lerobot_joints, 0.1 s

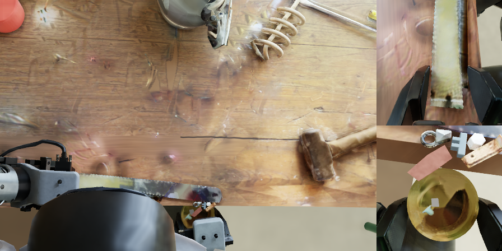R joints 50 -15 20 -7 0 -15 0, 30 -147 -55, 69 10 -72, 14 -99 0, 60. L joints -29 86 -69 -48 -24 24 -18, 87 79 12, -4 -59 -80, -100 4 2, 39. Camera 147 7 853, 5 -14 -99, 3 -99 15
{"right_j1.pos": 50.3, "right_j2.pos": -14.9, "right_j3.pos": 19.6, "right_j4.pos": -7.3, "right_j5.pos": -0.1, "right_j6.pos": -15.3, "right_j7.pos": -0.2, "right_grip.pos": 74, "left_j1.pos": -28.7, "left_j2.pos": 85.9, "left_j3.pos": -68.8, "left_j4.pos": -47.6, "left_j5.pos": -23.8, "left_j6.pos": 23.6, "left_j7.pos": -18.3, "left_grip.pos": 47}

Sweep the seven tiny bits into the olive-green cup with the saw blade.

{"right_j1.pos": 50.3, "right_j2.pos": -14.9, "right_j3.pos": 19.6, "right_j4.pos": -7.3, "right_j5.pos": -0.1, "right_j6.pos": -15.3, "right_j7.pos": -0.2, "right_grip.pos": 56, "left_j1.pos": -28.6, "left_j2.pos": 85.8, "left_j3.pos": -69.5, "left_j4.pos": -49.7, "left_j5.pos": -22.4, "left_j6.pos": 25.6, "left_j7.pos": -17.7, "left_grip.pos": 44}
